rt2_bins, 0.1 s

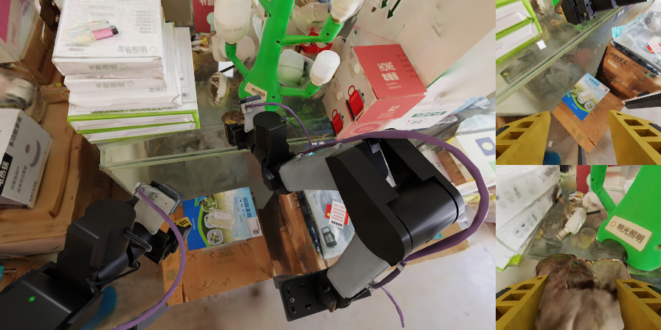R 454 -158 62, 89 13 -43, 14 -99 0, 58. L 226 50 115, 52 -52 -68, -71 -70 0, 61. Camera 95 -22 615, 37 -20 -91, -23 -97 12

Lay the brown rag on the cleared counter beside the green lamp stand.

0 131 131 126 128 128 129 126 128 128 128 128 128 128 86
